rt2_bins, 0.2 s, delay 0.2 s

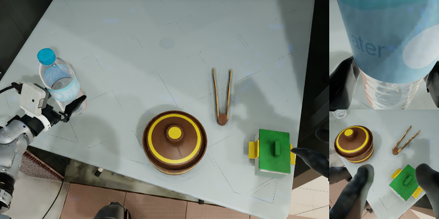R 262 -245 246, 59 54 -60, 63 -78 -8, 44. L 401 232 72, 87 -42 -27, -43 -90 2, 62. Camera 88 -32 681, 43 5 -90, 11 -99 0

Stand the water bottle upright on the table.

0 128 129 129 128 127 128 95 129 128 129 128 128 128 0
